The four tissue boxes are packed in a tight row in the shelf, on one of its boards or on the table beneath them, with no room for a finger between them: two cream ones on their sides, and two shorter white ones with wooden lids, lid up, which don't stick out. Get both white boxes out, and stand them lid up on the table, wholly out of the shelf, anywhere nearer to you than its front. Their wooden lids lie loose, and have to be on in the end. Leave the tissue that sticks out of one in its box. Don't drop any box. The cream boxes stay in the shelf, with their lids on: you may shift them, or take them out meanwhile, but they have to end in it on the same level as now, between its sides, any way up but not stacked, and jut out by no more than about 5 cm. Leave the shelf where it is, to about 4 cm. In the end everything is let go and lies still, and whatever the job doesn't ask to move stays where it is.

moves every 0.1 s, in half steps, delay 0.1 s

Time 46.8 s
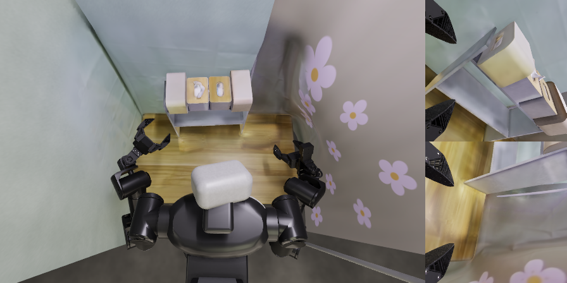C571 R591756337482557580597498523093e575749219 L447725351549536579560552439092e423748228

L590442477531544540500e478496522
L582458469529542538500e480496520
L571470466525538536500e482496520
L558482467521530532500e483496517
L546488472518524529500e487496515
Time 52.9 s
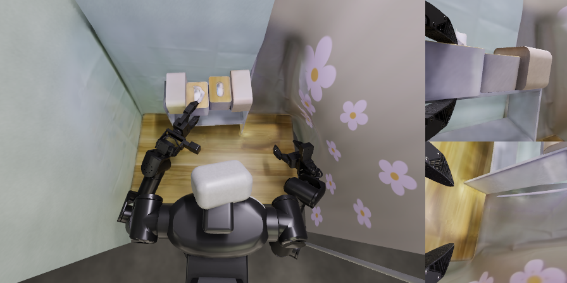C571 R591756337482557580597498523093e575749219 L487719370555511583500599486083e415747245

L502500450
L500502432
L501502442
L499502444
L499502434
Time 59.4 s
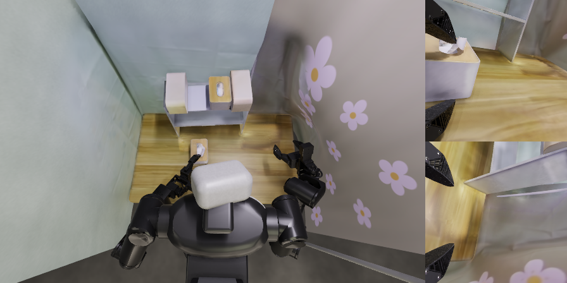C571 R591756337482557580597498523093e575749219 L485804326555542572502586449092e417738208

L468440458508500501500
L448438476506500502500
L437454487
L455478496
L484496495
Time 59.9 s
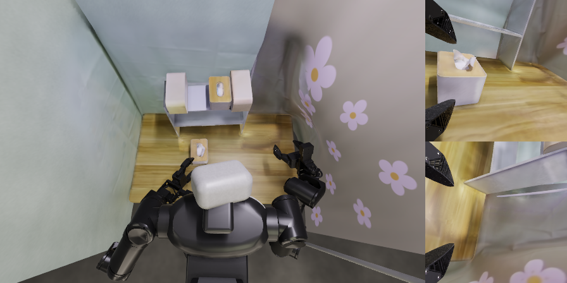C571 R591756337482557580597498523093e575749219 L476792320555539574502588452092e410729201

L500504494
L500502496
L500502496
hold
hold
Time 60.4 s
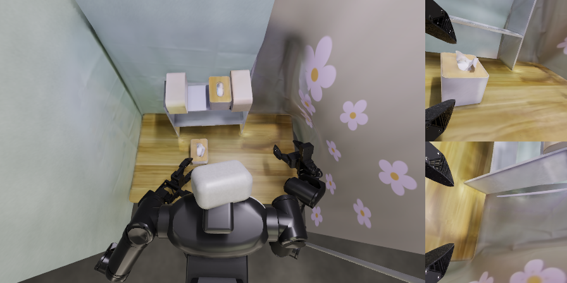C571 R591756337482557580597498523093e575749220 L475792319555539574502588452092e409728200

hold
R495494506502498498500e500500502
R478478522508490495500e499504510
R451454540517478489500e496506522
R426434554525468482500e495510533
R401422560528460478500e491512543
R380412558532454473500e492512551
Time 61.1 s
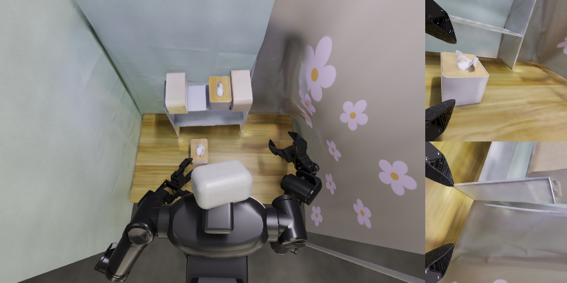C571 R581745345474549583591484538093e574750224 L475792319555539573502588452092e409727200

R363406547533448467500e490510555
R352408530535446461500e489510559
R347416517535446457500e489506559
R350430500532446453500e489504557
R360444487532450451500e490502555
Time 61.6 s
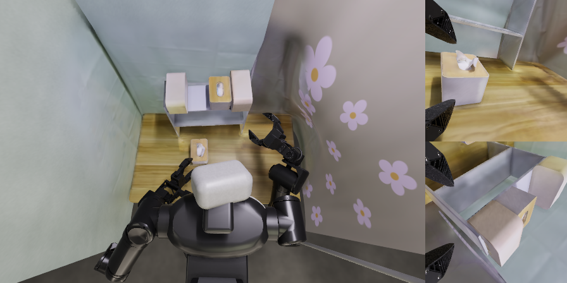C571 R542722353448538577548438563093e572752239 L475792319555539574502588452092e409727200

R378458480530456453500e490500549
R398474476524462456500e492498545
R420484478519472462500e493498539
R443490485516480473500e494498529
R465494489511486483500e497498516
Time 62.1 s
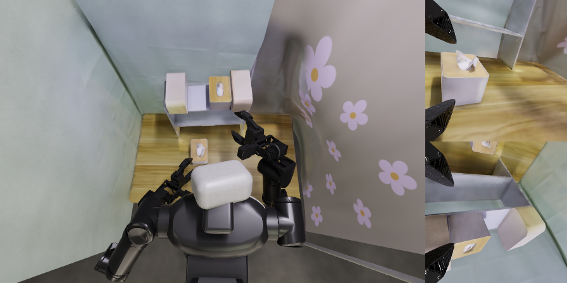C571 R520715348441543569505417556093e570752248 L475792319555539574502588452092e409727200

R488500497503494494500e499500508
R496500500
hold
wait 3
R488502527500504498500
R474506554500506496500
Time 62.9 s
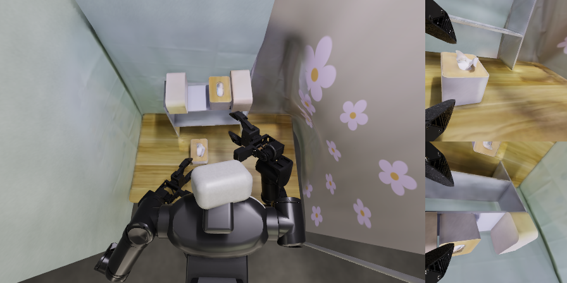C571 R517715349441544568499416554093e569752251 L475792319555539574502588452092e409727200

R465504561500506496500e515486563
R467504563500506496500e527482566
R467506563501504492500
R467504561502504494500
R479510564e518478553
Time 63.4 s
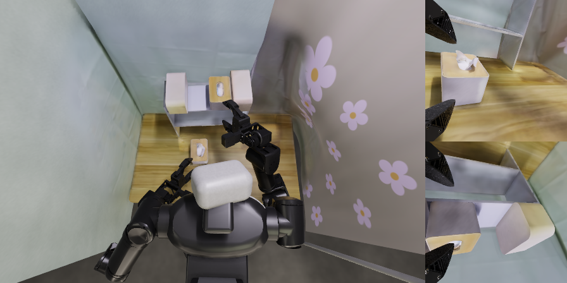C571 R510717364447547571499416554093e570749264 L475792319555539574502588452092e409727200

R490516569e540474549
R504516544
R500510522
R499512518e533486515
R501524514e543486509
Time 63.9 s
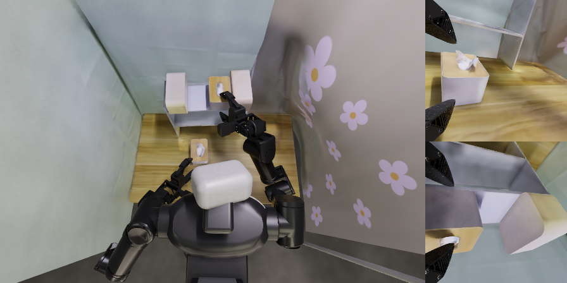C571 R507720376448546572499416554093e575745272 L475792319555539574502588452092e409727200

R502534504
R498534496
R500530496
R501526482e525498490
R502526470494500498500e529498486
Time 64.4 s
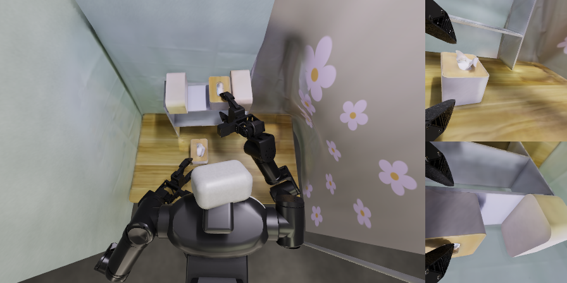C571 R508723377448544573500414551093e580745270 L475792319555539574502588452092e409727200

R499524466502494500500
R495522466510490501500
R500520474518486505500
R501518482525484506500
R505514492527486506500
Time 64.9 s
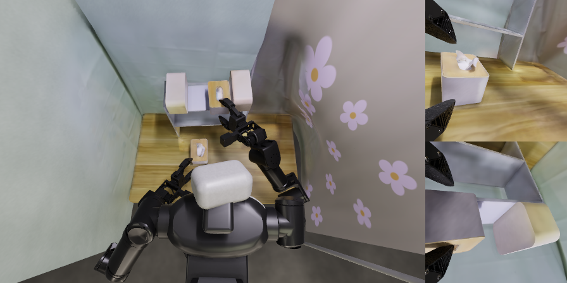C571 R506723371441532574499408539093e589745262 L475792319555539574502588452092e409727200

R506510496526486504500
R506506502528488504500
R509502507528490502500
R506502505516494501467
R506502505504500500467
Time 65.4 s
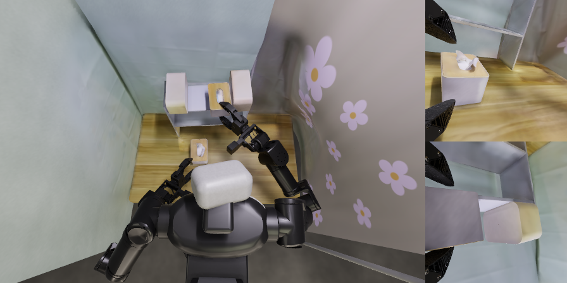C571 R506722370431510572500401514091e598742256 L475792319555539574502588452092e409727200

R504502502498502498471
R502506500496500498478
R502502500498500498478
R502498500498500498478
R502492500
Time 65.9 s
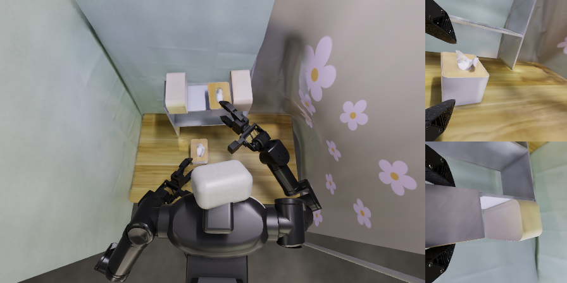C571 R507721370431510572500401513083e598742256 L475792319555539574502588452092e409727200

R502486500
R502488502
R500490502
R500492500
R500494500
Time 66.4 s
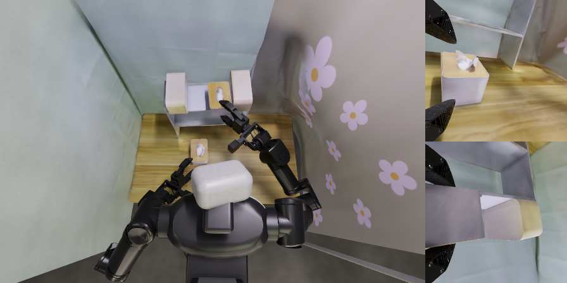C571 R507720370431511572499401515083e598742257 L475792319555539574502588452092e409727200

R500494500
R500494500
R500494500
R500494500
R502496500
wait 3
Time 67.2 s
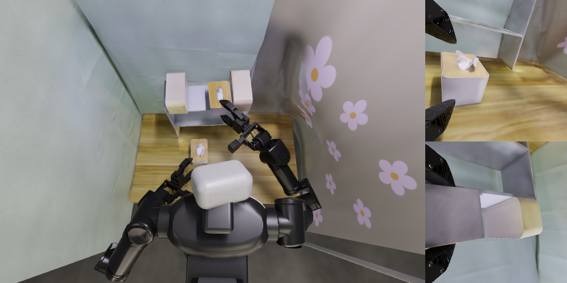C571 R507719370431511572499401514083e598742256 L475792319555539574502588452092e409727200

hold
R499500486
R500500474
R502502450
R505502433
R501502444
R501504444
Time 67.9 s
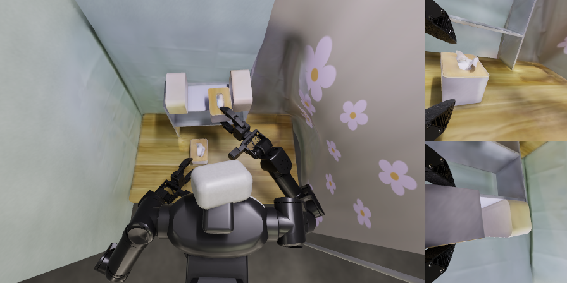C571 R507718359431510572500401514083e601742247 L475792319555539574502588452092e409727200

R505504435
R501502436
R503504438
R502508432
R501508442
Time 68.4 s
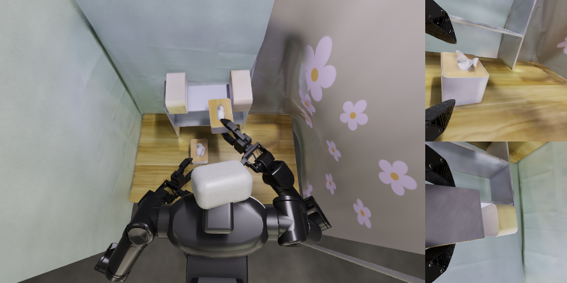C571 R508718345431510572499401513083e604740235 L475792319555539574502588452092e409727200

R500534456
R503556464e499484438
R502550474e494492456
R503554492494502498490
R502562500494502500490
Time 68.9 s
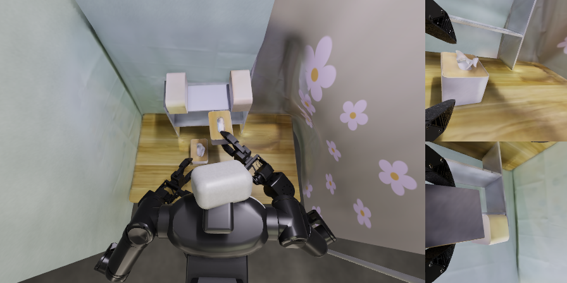C571 R508727336431510572499401514083e605736222 L475792319555539574502588452092e409727200

R500582498492500501490
R500552498
R500554498494500498490
R500564496494500498490
R500584496490500499490
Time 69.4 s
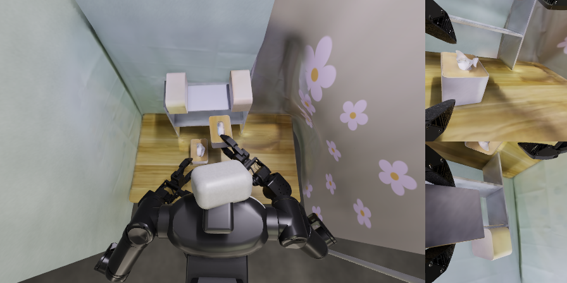C571 R508742335431514571500402518083e604736220 L475792319555539574502588452092e409727200

R500554498494500498490
R500554498494500498490
R498562498494500500490
R498580498492500499490
R498552498
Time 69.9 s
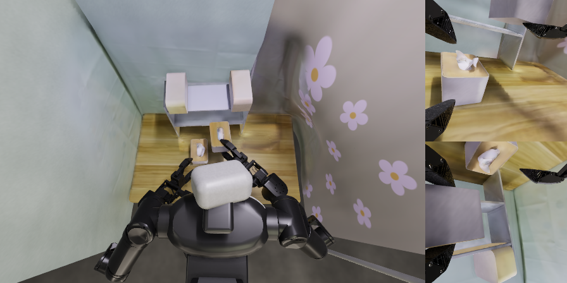C571 R508756335431518571499403523083e603736219 L475792319555539574502588452092e409727200

R500552500496500500490
R498564500494500500490
R500582498492500499490
R498550498
R498552498494500498490
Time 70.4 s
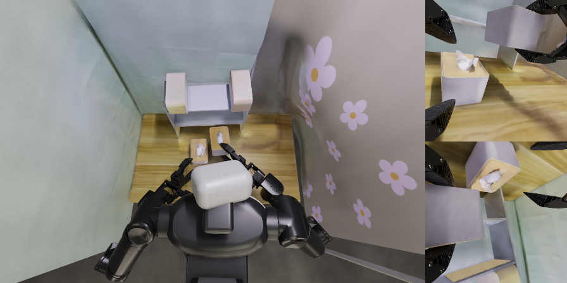C571 R508771335431521570499404528083e601738220 L475792319555539574502588452092e409727200

R498562498
R498578498492500499490
R498554498494500500490
R498548500496500500490
R498552498496500500490
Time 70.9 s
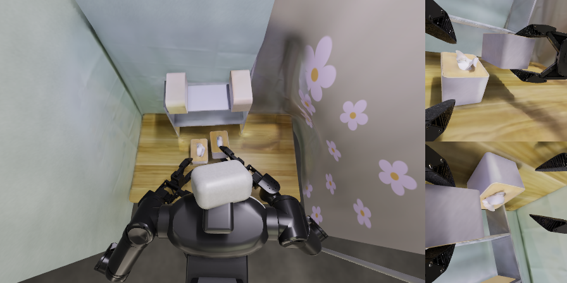C571 R508786334432524569499405532083e599741223 L475792319555539574502588452092e409727200

R498556498
R498544498496498500490
R498536500
R498528500
R496524498
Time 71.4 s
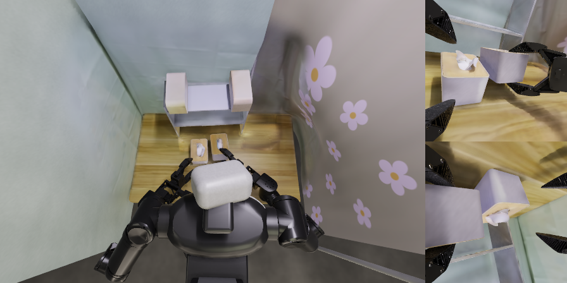C571 R508796334431525568499406534083e597742225 L475792319555539574502588452092e409727200

R498520498
R498516500
R498514500
R496510498
R498510498
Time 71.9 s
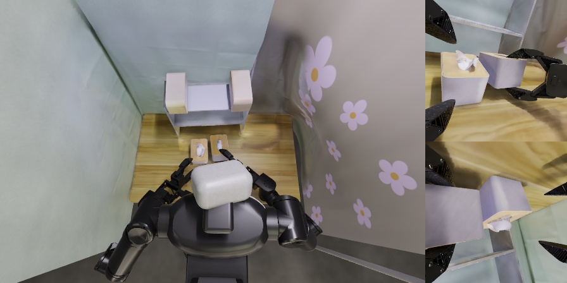C571 R508800334431526568499406534083e596743227 L475792319555539574502588452092e409727200

R496510498
R496512498
R496508498
R498504498
hold
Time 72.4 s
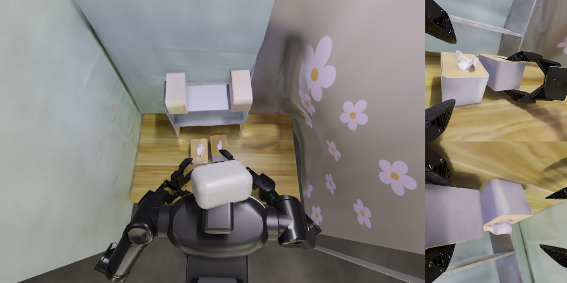C571 R508801334431526568499406534083e595744227 L475792319555539574502588452092e409727200

hold
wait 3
R494504502490500499514
R493506507484500499510
R498510500480500498509
R502504498478502500505
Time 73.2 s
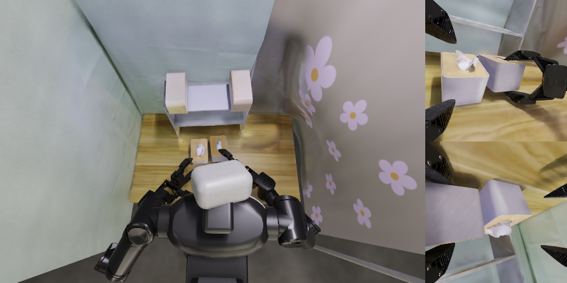C571 R507803334431531565498409542089e595744227 L475792319555539574502588452092e409727200

R503506488484502499500
R502512476488500499500
R503512466492504499500
R507506463498508498500
R506504453500516498500
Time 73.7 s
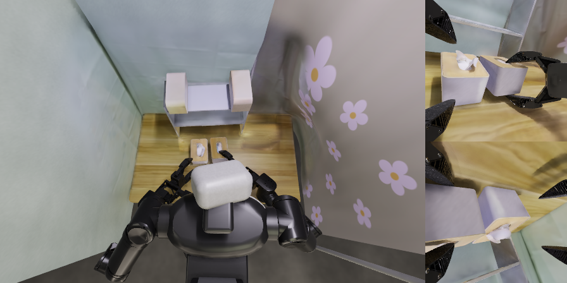C571 R507804329433539564499414551092e594743222 L475792319555539574502588452092e409727200

R508502451500524496500
R501502462498516498500
R501470466500516498500
R512438473508526495500
R498454472504516500500
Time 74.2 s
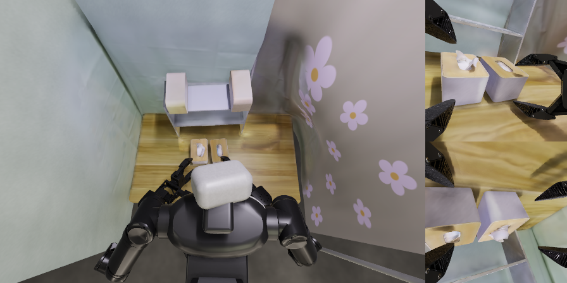C571 R510800323447539575504413548092e591740210 L475792319555539574502588452092e409727200

R495490482
R504504498
R504504498
R504504498
R504504498
R504502498
R502502500
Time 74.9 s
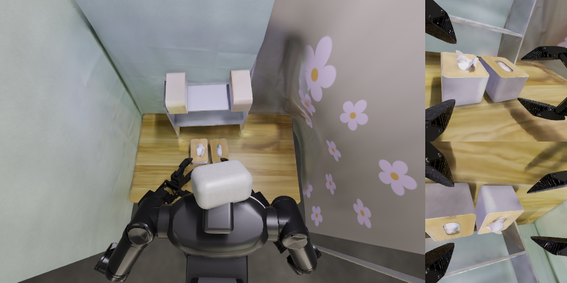C571 R509796320450538578507412547092e589738204 L475792319555539574502588452092e409727200

hold
hold
hold
hold
hold
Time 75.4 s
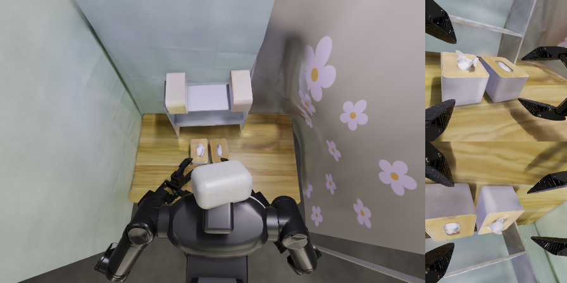C571 R509796320450538578507412548092e589738204 L475792319555539574502588452092e409727200

hold
hold
hold
hold
hold
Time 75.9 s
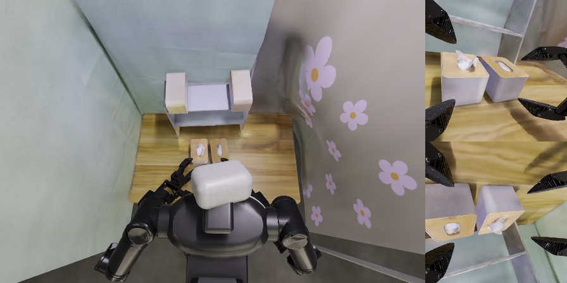C571 R509796320450538578507412548092e589738204 L475792319555539574502588452092e409727200

hold
hold
hold
hold
hold
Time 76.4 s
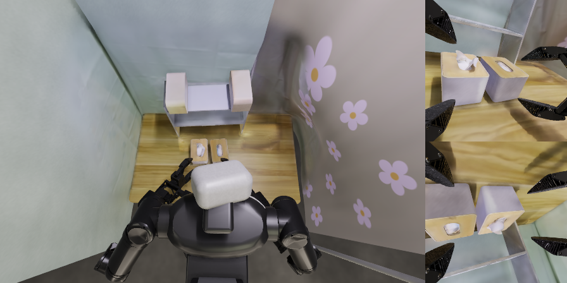C571 R509796320450538578507412548092e589738204 L475792319555539574502588452092e409727200

done
